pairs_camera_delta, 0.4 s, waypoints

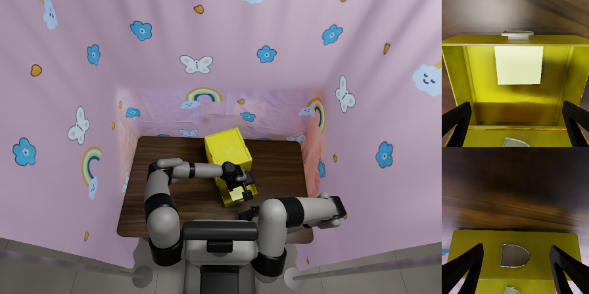R 129 327 1254, -24 -17 96, -93 31 -18, 65. L 93 197 1240, 0 51 86, -94 29 -17, 88. Camera 1292, 0 -50 -86

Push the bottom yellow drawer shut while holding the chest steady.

R: position x=+0 y=+4 z=-1 rotation rx=-0.1 ry=+0.1 rz=+0.1 grip=+2 | L: position x=-3 y=-59 z=-95 rotation rx=-0.3 ry=-0.5 rz=-0.3 grip=+2
